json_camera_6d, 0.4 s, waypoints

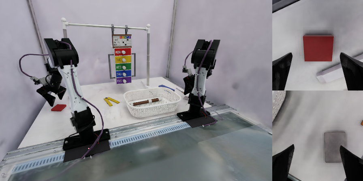R 371 2 922, -55 49 68, 64 -28 72, 85. L -522 65 821, -50 79 36, 4 -39 92, 88. Camera 456, 0 -91 -40
{"right": {"position": [0.371, 0.002, 0.922], "rotation": [-0.543, -0.824, 0.160, 0.637, -0.280, 0.718], "gripper": 0.085}, "left": {"position": [-0.522, 0.065, 0.821], "rotation": [-0.864, -0.475, -0.167, 0.038, -0.392, 0.919], "gripper": 0.088}}

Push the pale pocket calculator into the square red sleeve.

{"right": {"position": [0.404, 0.011, 0.951], "rotation": [-0.568, -0.811, 0.139, 0.611, -0.303, 0.732], "gripper": 0.087}, "left": {"position": [-0.521, 0.066, 0.823], "rotation": [-0.864, -0.474, -0.170, 0.040, -0.401, 0.915], "gripper": 0.089}}
